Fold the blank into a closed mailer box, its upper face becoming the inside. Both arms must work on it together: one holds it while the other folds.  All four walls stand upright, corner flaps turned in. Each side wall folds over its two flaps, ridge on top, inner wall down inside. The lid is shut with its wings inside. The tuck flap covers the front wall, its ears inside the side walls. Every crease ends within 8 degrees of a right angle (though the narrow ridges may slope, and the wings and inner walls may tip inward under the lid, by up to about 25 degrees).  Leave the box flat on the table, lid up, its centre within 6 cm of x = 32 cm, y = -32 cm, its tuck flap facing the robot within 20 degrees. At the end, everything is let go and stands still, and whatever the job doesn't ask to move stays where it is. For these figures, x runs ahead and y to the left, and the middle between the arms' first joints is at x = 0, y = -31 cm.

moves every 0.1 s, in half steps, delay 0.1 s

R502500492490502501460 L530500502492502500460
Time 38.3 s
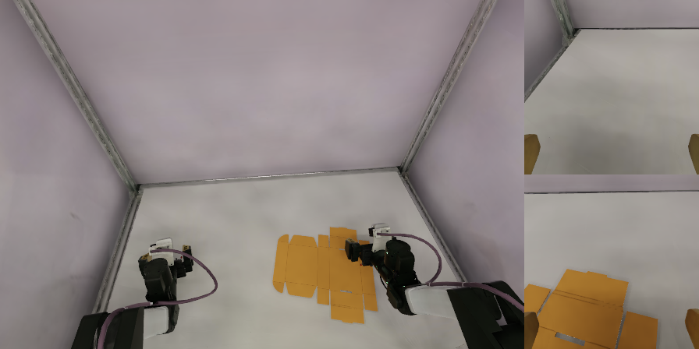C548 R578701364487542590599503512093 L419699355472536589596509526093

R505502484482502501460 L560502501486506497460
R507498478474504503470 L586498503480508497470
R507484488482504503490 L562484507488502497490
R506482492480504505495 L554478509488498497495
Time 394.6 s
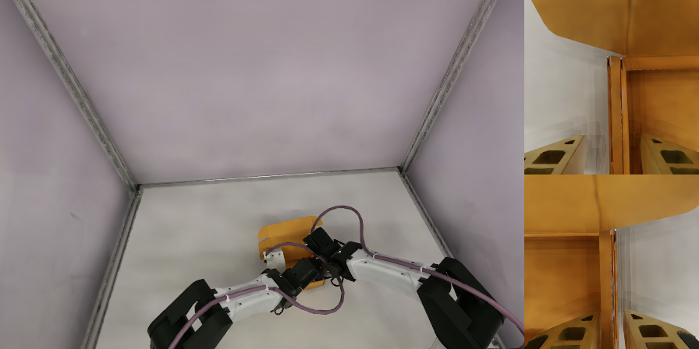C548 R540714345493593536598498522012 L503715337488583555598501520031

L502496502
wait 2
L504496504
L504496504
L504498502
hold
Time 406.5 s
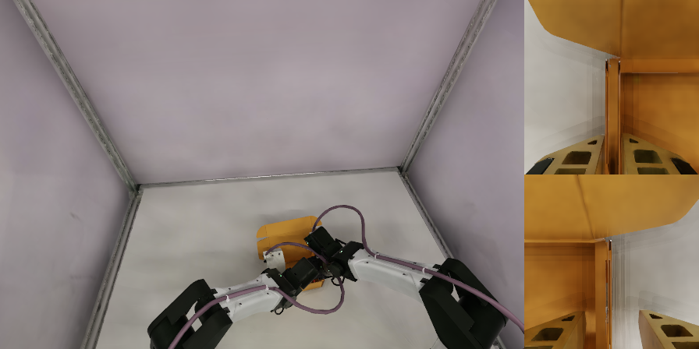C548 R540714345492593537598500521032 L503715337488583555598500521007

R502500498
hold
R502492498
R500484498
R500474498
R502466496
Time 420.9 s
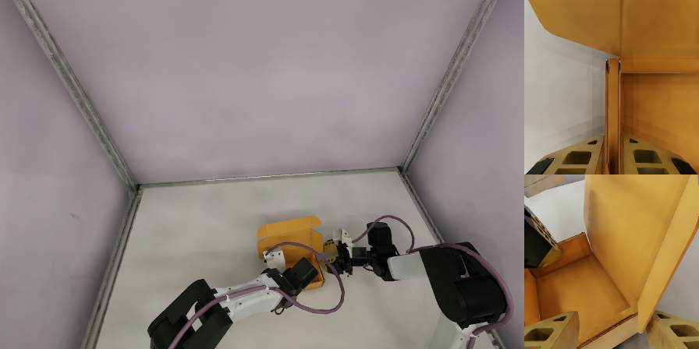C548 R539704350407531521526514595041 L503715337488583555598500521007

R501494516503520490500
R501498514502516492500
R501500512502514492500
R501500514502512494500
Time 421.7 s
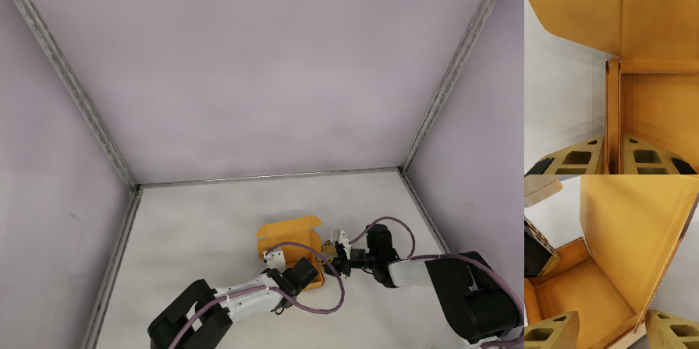C548 R538702349410535526533514594041 L503715337488583555598500521007

R497502510502508496500
R497502512504508496500
R499500514504510496500
R501500516506510496500
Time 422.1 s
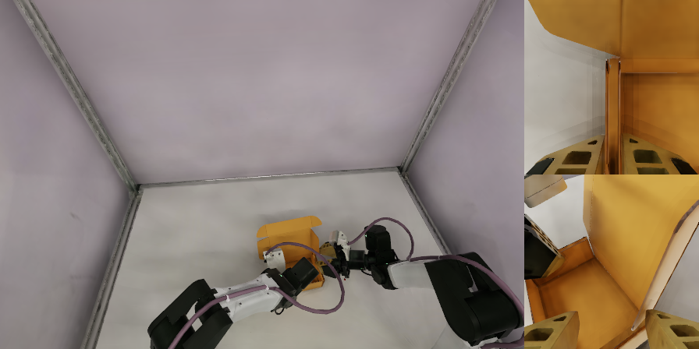C548 R537702348410535526532515593041 L503715337488583555598500521007

R503500516506508496500
R503500518506508496500
R503500518506508496500
R503500518506508496500
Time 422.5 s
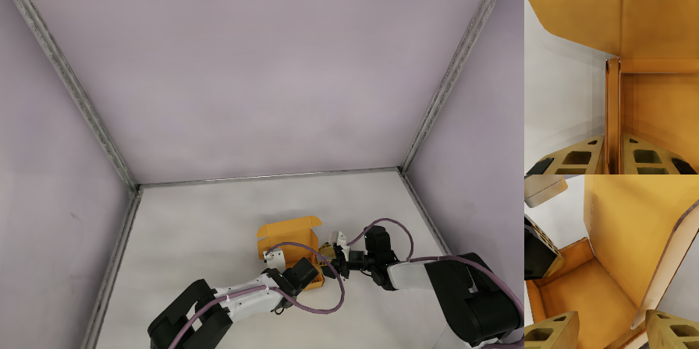C548 R536702348410535526533515593041 L503715337488583555598500521007

R503500516504506496500
R501500510
R502500506
R500498504
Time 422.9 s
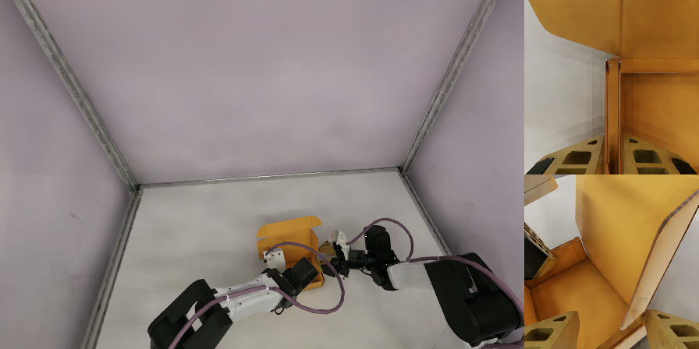C548 R537702350412536529536512593041 L503715337488583555598500521007

R500498504
R498498504
R498498502
R498498502
R498498502
R500498502
R500498502
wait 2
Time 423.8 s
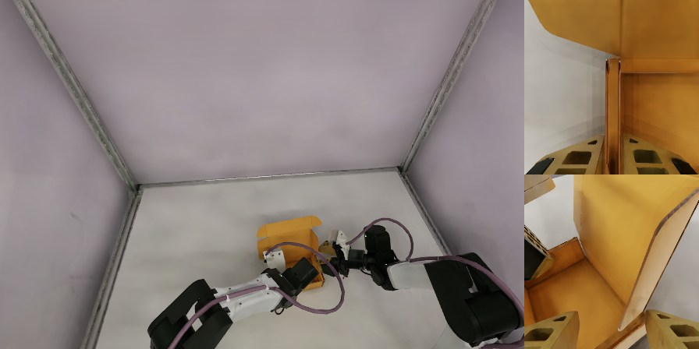C548 R537702350412536530536512592041 L503715337488583555598500521007

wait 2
R498500500
hold
R496500500
R494502498
R492502496
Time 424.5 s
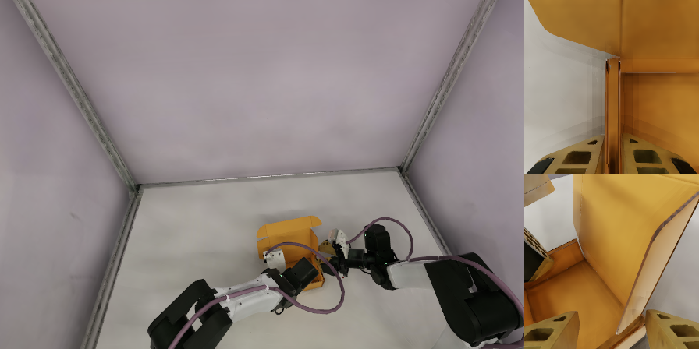C548 R537702350412536530536511593041 L503715337488583555598500521007

R494502498
R496502500
R496502500
R496502500
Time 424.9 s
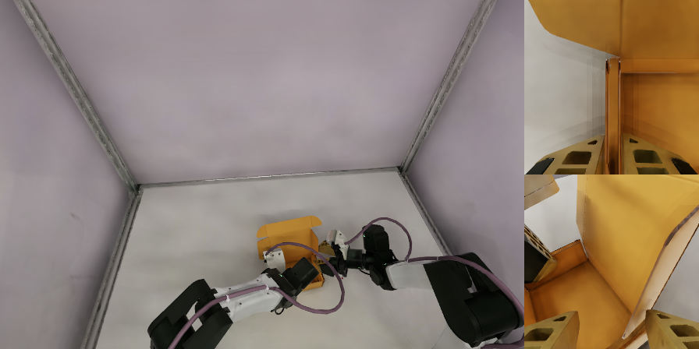C548 R536702350411536529535511593041 L503715337488583555598500521007

R494502502
R496502502
R496502502
R496502504
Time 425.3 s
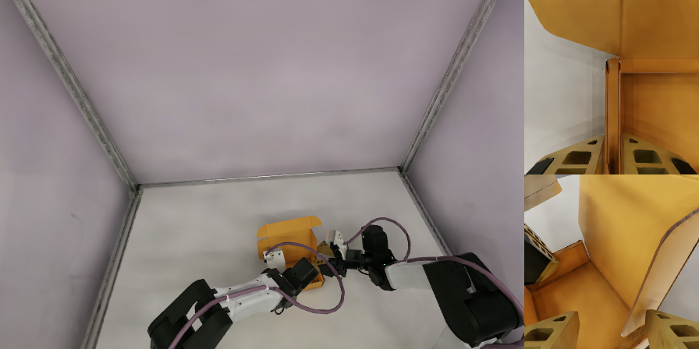C548 R535702349411536528535512593041 L503715337488583555598500521007

R496502504
R498502504
R498502504
R500502504
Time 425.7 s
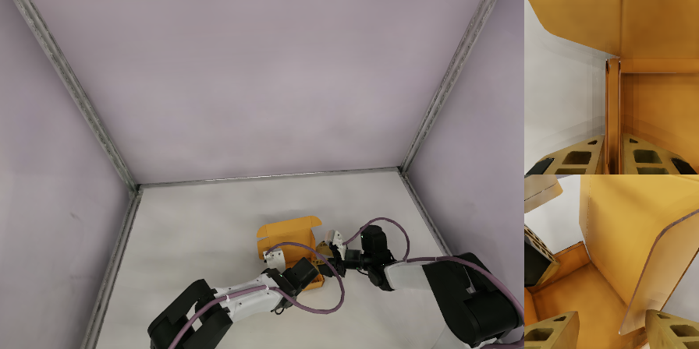C548 R534702349411536528535512593041 L503715337488583555598500521007

R500502504
R500504502
R500504500
R500506498
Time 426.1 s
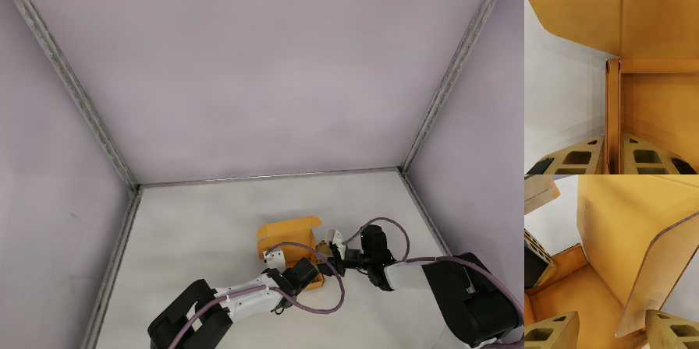C548 R534701350412536530536511593041 L503715337488583555598500521007

R502506498
R502508496
R502508496
R502508496
R502508496
R502508496
R500508496
R498506496
